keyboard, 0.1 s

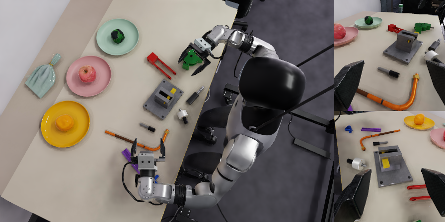R 76 841 434, -70 31 -65, -69 -4 72, 68. L -62 850 153, 0 20 98, 100 1 0, 82. Camera 972, 0 96 30, 100 0 0

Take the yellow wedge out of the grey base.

R> a4 f5 s4 i2 q2 l1 x28
